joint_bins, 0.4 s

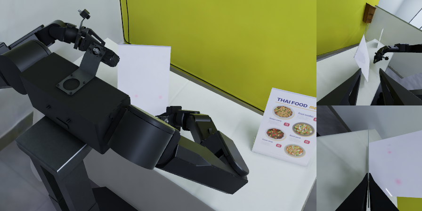R joints -35 25 66 -78 33 31 -38, 362 20 78, -12 90 -41, 61 39 69, 2. L joints -6 -57 7 107 93 -33 -49, 353 282 327, 46 -82 -33, -73 -56 38, 44. Camera -344 -506 1153, 53 39 -75, 60 -80 0

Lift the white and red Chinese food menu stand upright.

124 130 134 135 145 104 110 0 128 128 128 128 128 128 128 111
